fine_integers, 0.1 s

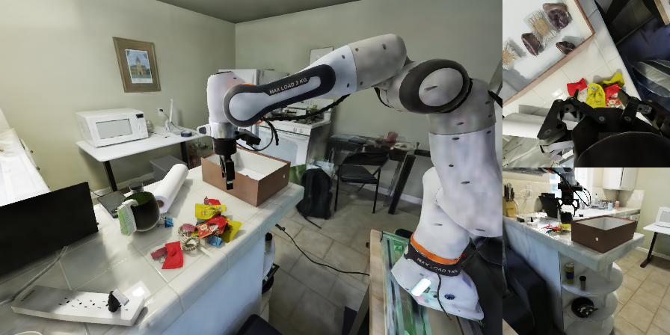R 632 198 133, -4 2 -100, -73 68 4, 87. Camera 262 676 471, 45 -79 -42, -86 -51 2
63247,19778,13271,12364,-28557,-484,8740

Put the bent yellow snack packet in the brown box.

65307,22061,12308,12462,-28838,-129,8736
